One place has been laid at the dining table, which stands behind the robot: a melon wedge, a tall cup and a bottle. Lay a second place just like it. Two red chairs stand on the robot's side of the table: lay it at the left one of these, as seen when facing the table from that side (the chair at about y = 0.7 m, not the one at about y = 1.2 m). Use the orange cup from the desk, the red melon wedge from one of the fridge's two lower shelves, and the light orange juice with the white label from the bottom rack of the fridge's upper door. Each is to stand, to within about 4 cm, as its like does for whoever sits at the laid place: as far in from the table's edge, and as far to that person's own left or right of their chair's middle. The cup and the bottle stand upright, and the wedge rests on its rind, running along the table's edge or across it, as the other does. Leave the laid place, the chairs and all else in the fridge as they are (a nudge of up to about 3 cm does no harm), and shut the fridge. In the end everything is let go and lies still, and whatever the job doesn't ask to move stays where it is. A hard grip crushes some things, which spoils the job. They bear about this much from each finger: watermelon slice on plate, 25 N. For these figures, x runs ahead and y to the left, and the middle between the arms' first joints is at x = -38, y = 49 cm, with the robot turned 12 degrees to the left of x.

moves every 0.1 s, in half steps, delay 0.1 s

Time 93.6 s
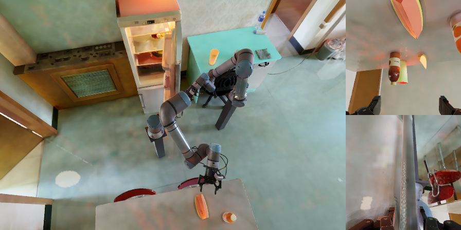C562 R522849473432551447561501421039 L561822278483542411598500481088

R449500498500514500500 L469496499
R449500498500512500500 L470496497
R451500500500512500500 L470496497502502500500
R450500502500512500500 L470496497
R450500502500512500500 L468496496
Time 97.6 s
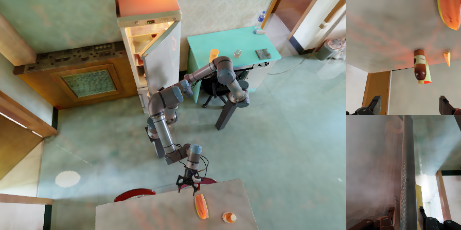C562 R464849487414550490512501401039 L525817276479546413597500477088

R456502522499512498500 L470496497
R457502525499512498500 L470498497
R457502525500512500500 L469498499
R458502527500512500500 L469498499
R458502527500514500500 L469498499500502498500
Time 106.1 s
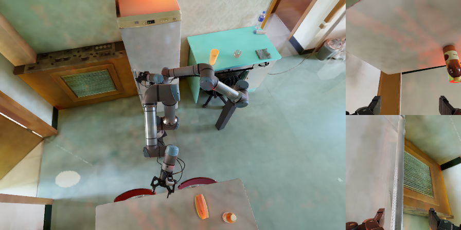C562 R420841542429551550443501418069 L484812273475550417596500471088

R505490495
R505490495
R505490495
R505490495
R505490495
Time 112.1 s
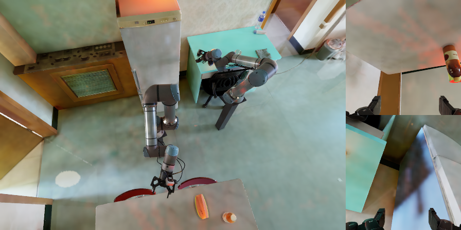C562 R570831590464575555420505440069 L484812273475550417596500471088

R659560685499520494500
R676560683499520494500
R680556667501518496500
R671548642501516496500
R648538612500514498500
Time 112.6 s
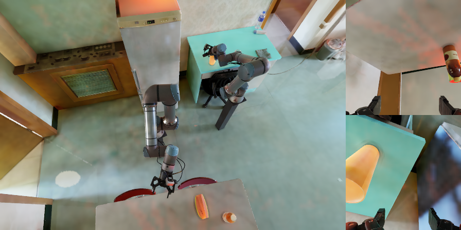C562 R593840616472577558415508448069 L484812273475550417596500471088

R613528579500510498500
R575518549500506498500
R542510529
R521506515
R510502509
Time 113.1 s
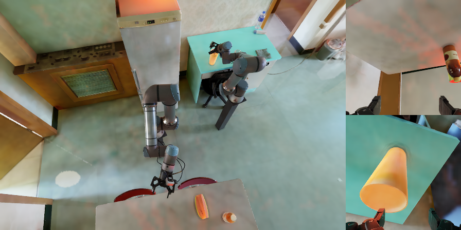C562 R609844628475577559412508453069 L484812273475550417596500471088

R503502505
R501500502
hold
hold
hold
R497510503500500500470
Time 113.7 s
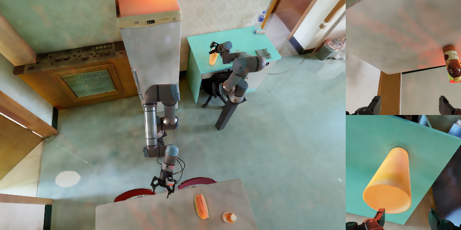C562 R609845629476577559412509453069 L484812273475550417596500471088

R497522505500500500470
R494532509500500500470
R494540509
R494544509500500500482
R494544509
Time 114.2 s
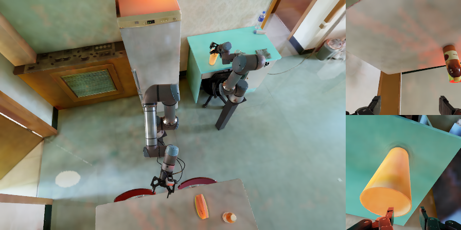C562 R609848630476577559412509453041 L484812273475550417596500471088

R494546509
R493546511
R493546511
R494536507500502500460
R495524503500502500460
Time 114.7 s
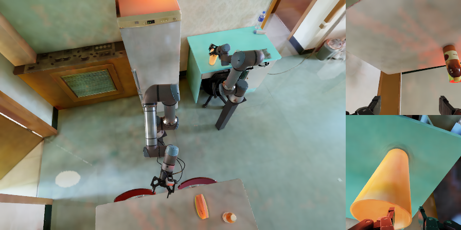C562 R608854632476576560412509453040 L484812273475550417596500471088

R498514501500502500460
R498508500
R500504500500500500472
R500502498500500500487
R500502498500500500490
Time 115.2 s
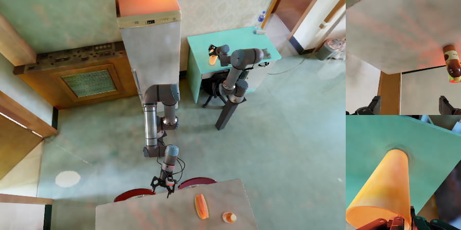C562 R608856632476576560412509453010 L484812273475550417596500471088

R500502498498500500490
R505462489498500500489
R509422480
R513382472
R518352469502500500490
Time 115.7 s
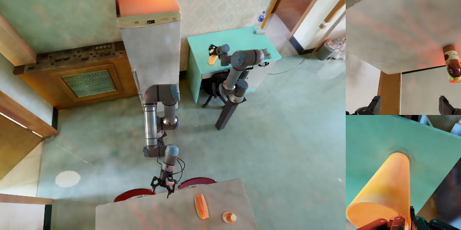C562 R608853631476577559412509453009 L484812273475550417596500471088

R514380475502500500490
R511414482502500500490
R507448489
R503472495
R500484498
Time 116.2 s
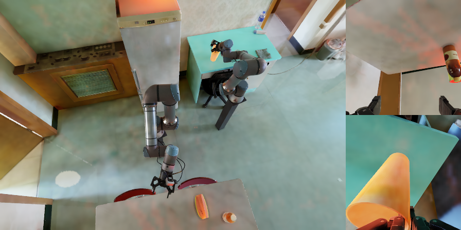C562 R610838628476577559412509453009 L484812273475550417596500471088

R500490500
hold
hold
hold
R500504502
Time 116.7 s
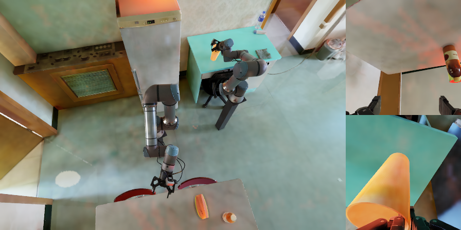C562 R610836627476576560412509453009 L484812273475550417596500471088

R500504502
R500506502
R500504500
hold
hold
hold
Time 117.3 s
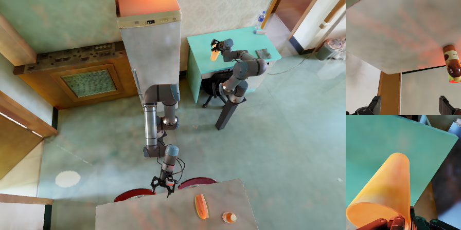C562 R610837628476576560412509453009 L484812273475550417596500471088

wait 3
R495498497500498500490
R477496486500494500490
R450494469500486500490
R416492447500476500490
R383488422500466500490
R353486392500458498490
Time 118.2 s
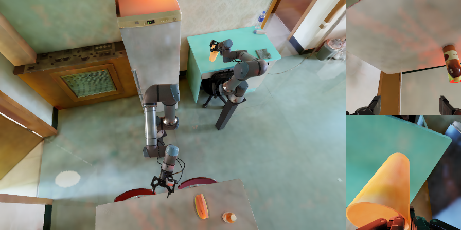C562 R605837624473577558414509449009 L484812273475550417596500471088

R328482362500450498490
R311480327499442498491
R351484357500452498490
R349482332500448498491
R349480301500442498491
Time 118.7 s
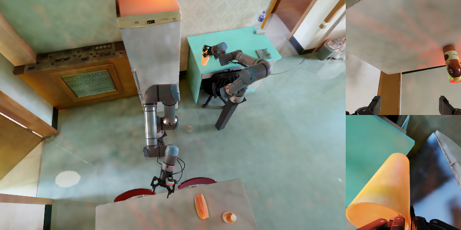C562 R580834604460577549430509429009 L484812273475550417596500471088

R379482335500452498491
R374480297500444498491
R376478262501438496491
R405482304500448498491
R408478266501440496491
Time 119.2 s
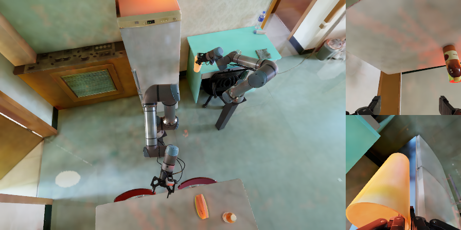C562 R560832575449578536453510412009 L484812273475550417596500471088

R420476234501434496491
R442480282500446498491
R454478248502440499491
R474478224502434499491
R484482276502448499491
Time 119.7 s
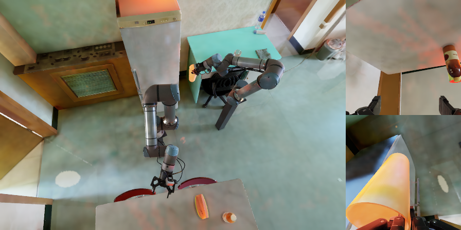C562 R549829540441579520482511402009 L484812273475550417596500471088

R503480250502440499491
R525478236502436499491
R524482290502450499491
R544480274502444499491
R562480270502442499491
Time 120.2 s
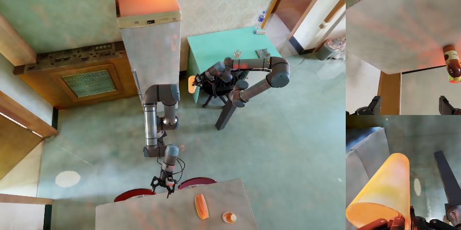C562 R549827502439579502513512402009 L484812273475550417596500471088

R581478258502438499491
R570482311502452499491
R581482318502452499491
R588484334502454500491
R592484341502456500491
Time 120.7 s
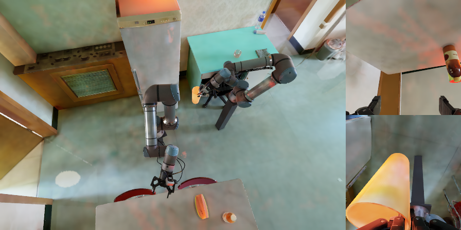C562 R560824471442580486539513409009 L484812273475550417596500471088

R590486357502458500491
R580486382500464500491
R562490414500474500491
R540492446500482500491
R524494469500490500491
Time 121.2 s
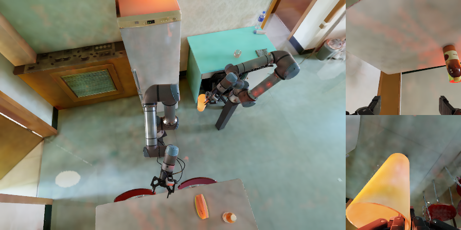C562 R572823451446580475557513419009 L484812273475550417596500471088

R512496484
R504496491
R501496494
R500496498
hold
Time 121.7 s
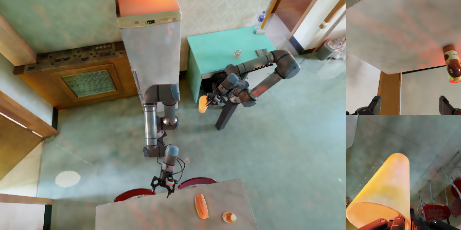C562 R574822448447580473559513421009 L484812273475550417596500471088

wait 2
R495496495
R487488478500496500491
R471474452500492500491
R454462417500486500491
R436448375500480500491
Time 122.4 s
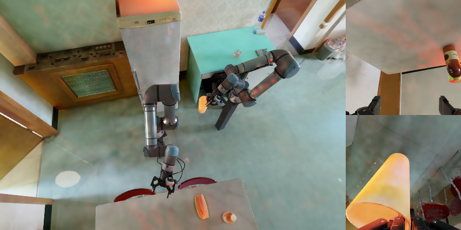C562 R572820445447580472561513422009 L484812273475550417596500471088

R422442331500474500491
R414442286500470500491
R413450238500464500491
R435468285500472500491
R445482250500470500491
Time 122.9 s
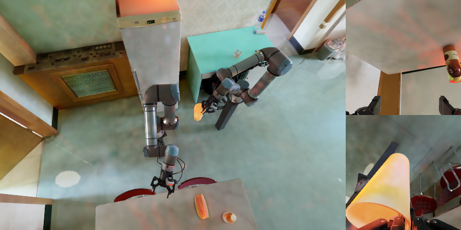C562 R561812420451580466571513430009 L484812273475550417596500471088

R462502213500466500491
R475508263500474500491
R494526219500468500491
R504526289500478500491
R524546238500472500491
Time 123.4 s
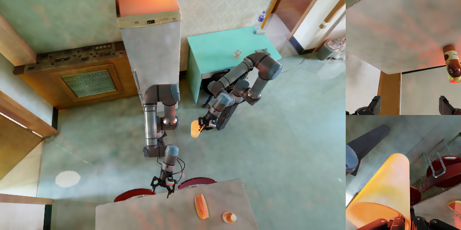C562 R555811382457580458581513442009 L484812273475550417596500471088

R526540300500478500491
R551564245500474500491
R545554305500480500491
R578578253500474500491
R566564312500480500491
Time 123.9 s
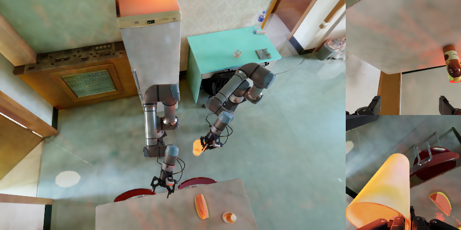C562 R560817348463580453587513453009 L484812273475550417596500471088

R602590267500474500491
R582574322500480500491
R619600288500476500491
R594580340500482500491
R630602313500478500491
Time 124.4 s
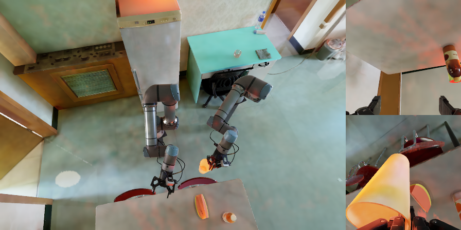C562 R573829317468580449592513464009 L484812273475550417596500471088

R657620303500476500491
R631600342500482500491
R647610342500480500491
R647606361500482500491
R639600375500484500491
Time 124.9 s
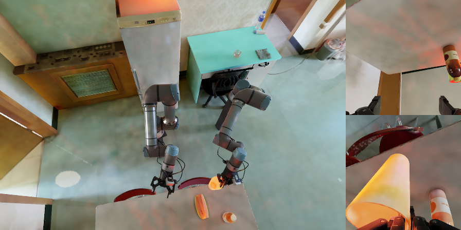C562 R593843290474580446596513474009 L484812273475550417596500471088

R616582405500486498491
R579558437500490498491
R548538464
R525524481
R513514491
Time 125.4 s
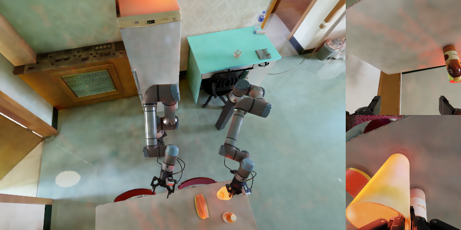C562 R608854277478580444597513480009 L484812273475550417596500471088

R505510495
R502506499
hold
hold
hold
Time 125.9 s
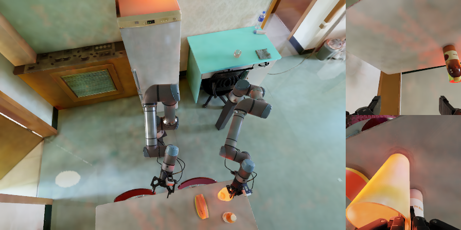C562 R609855276479580444597513481009 L484812273475550417596500471088

hold
R498502501
R500504502502502500491
R500504502
R500506502
R500506502504500501491
R500504500
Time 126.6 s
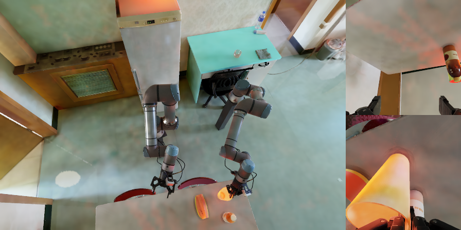C562 R609856276478581445597513481009 L484812273475550417596500471088

R500506500
R500506500
R500506500
R500506498
R500508498
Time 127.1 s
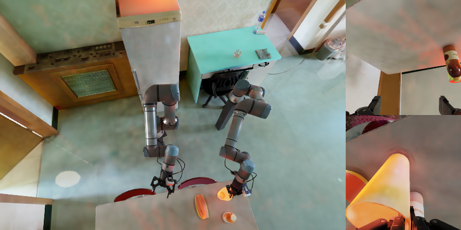C562 R609857277478581446597513481009 L484812273475550417596500471088

R500506498
R500506498
R500506500
R500506500
R500508500
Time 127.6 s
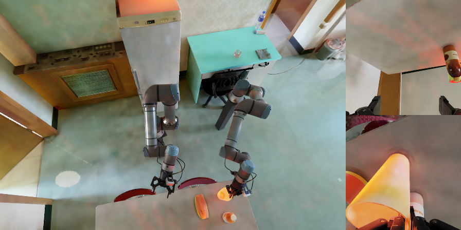C562 R609858276478581446597513481009 L484812273475550417596500471088

R500508500
R500506500
R500506500
R500508500
R500508500
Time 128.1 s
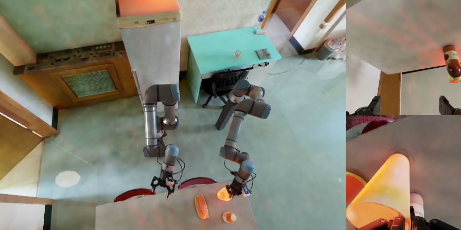C562 R609859276478581446597513481009 L484812273475550417596500471088

R500508500
R500508500
R500500500
hold
hold
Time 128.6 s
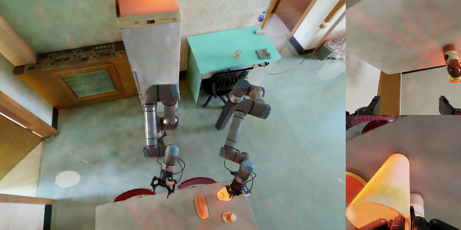C562 R609859276478581446597513481009 L484812273475550417596500471088

hold
R500500500500500500527
R500500500500500500527
R500500500500500500527
R500500500500500500527
R503456515500500500519
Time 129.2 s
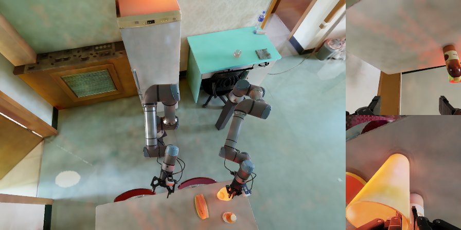C562 R609859276478581446597513481024 L484812273475550417596500471088

R507412531
R511374556
R516346578
R513378567
R514374578
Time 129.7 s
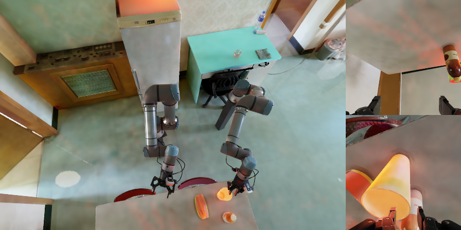C562 R610848282478581446597513481036 L484812273475550417596500471088

R517370584
R513396567
R509422549
R505452530
R503474515
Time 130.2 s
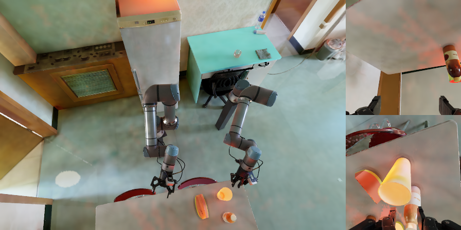C562 R612832292478581446597513481036 L484812273475550417596500471088

R500484508
R501490504
R500496500
hold
hold
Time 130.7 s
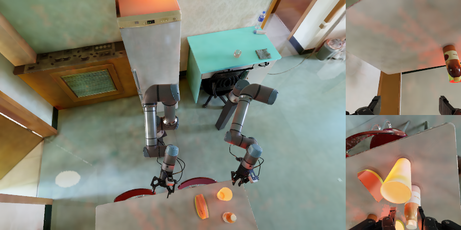C562 R613829294478581446597513481036 L484812273475550417596500471088

R499504498
R499504498
R499504498
R499504498
R500506498
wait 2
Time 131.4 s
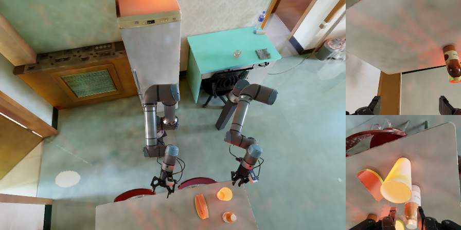C562 R613829293478581446597513481036 L484812273475550417596500471088

hold
hold
hold
R500498502500500500540
R500498502500500500540
R500498502500500500540
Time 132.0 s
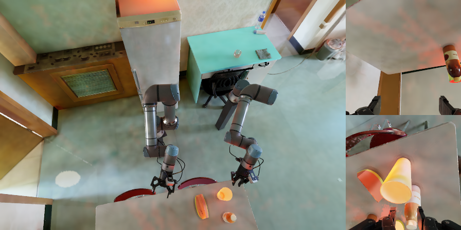C562 R613830293478581446597513481036 L484812273475550417596500471088

R500498502500500500540
R500496500500500500540
R500496500500500500525
R500496500500500500512
R500496500500500500512
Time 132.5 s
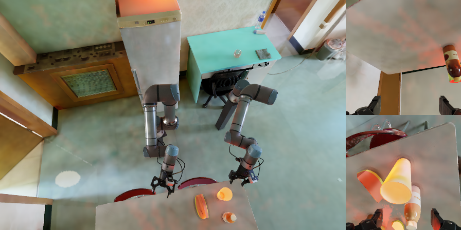C562 R613830294478581446597513481079 L484812273475550417596500471088

R500496500
hold
hold
hold
hold
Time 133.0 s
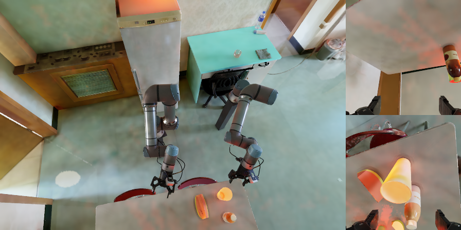C562 R613829294478581446597513481087 L484812273475550417596500471088

hold
hold
hold
hold
hold
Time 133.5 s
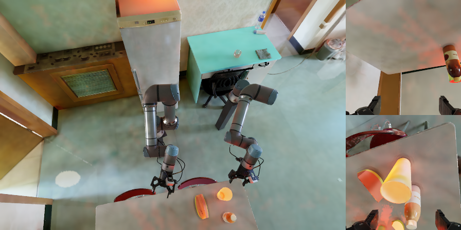C562 R613829294478581446597513481087 L484812273475550417596500471088

hold
hold
hold
hold
hold
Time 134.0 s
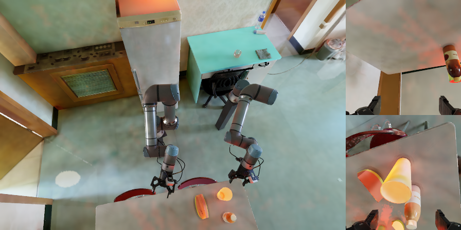C562 R613829294478581446597513481087 L484812273475550417596500471088

done
